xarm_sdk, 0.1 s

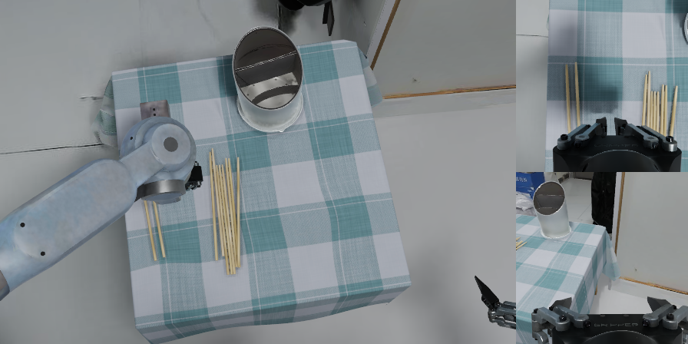R 299 -346 156, 79 18 -59, 24 -97 3, 103. L 529 130 37, 14 0 -99, 0 -100 0, 13. Camera 178 47 1129, 31 -5 -95, -16 -99 0
right.set_servo_cartesian([299.5, -345.6, 156.1, 177.4, -53.8, 16.2])
right.set_gripper_position(850)
left.set_servo_cartesian([528.9, 129.5, 36.9, 179.9, -8.1, -0.3])
left.set_gripper_position(105)

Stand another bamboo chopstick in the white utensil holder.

left.set_servo_cartesian([535.9, 110.1, 34.8, 179.9, -8.1, -1.2])
left.set_gripper_position(100)
